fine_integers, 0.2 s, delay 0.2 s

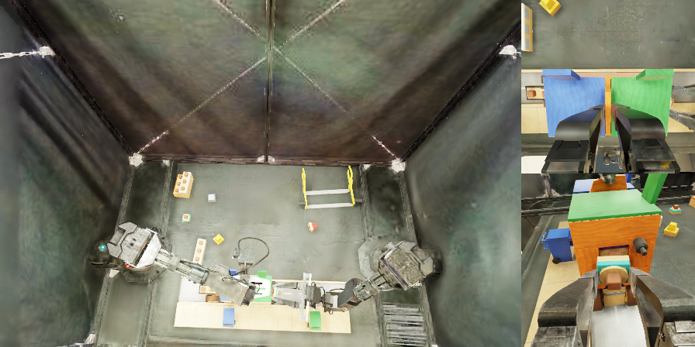R -131 -52 107, 12 98 -13, 99 -12 0, 30. L -118 57 179, 22 -1 -98, -1 -100 1, 7. Camera -224 7 1240, 44 1 -90, 3 -100 0
-13058,-5209,10690,-14023,-12374,-12286,3031,-11835,5726,17944,31132,-136,3436,686

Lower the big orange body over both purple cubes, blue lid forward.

-12319,-5080,11958,-14063,-12091,-12425,0,-11957,5643,17644,31044,-120,3459,0
